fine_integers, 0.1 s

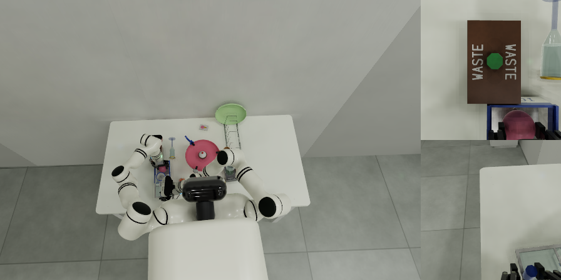R 206 231 82, 5 64 -76, 100 -9 -1, 27. L 380 235 54, 0 0 -100, 0 -100 0, 44. Camera -187 -10 1438, 46 -3 -89, -9 -100 -1
20581,23065,8191,-19029,-17406,-6885,2693,38047,23534,5427,-31381,-67,44,4433

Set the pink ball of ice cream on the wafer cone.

20570,23059,8165,-19020,-17412,-6869,2736,38345,23444,8029,-31428,-51,-62,0
